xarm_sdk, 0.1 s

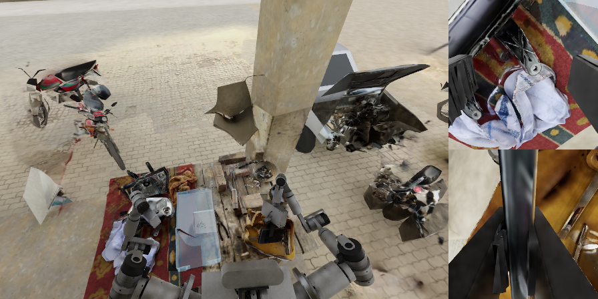R 248 -189 153, -58 21 -78, 78 42 -46, 9. L 345 450 159, 0 0 -100, -67 -74 0, 72. Camera -122 73 1206, 70 -4 -72, -7 -100 -1
right.set_servo_cartesian([247.6, -189.5, 152.6, -149.4, -24.3, 104.6])
right.set_gripper_position(110)
left.set_servo_cartesian([345.1, 449.6, 159.1, -180.0, 0.3, -42.4])
left.set_gripper_position(849)

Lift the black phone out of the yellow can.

right.set_servo_cartesian([249.5, -191.0, 177.3, -150.3, -24.6, 105.0])
right.set_gripper_position(50)
left.set_servo_cartesian([344.9, 449.7, 159.2, -179.9, 0.4, -42.5])
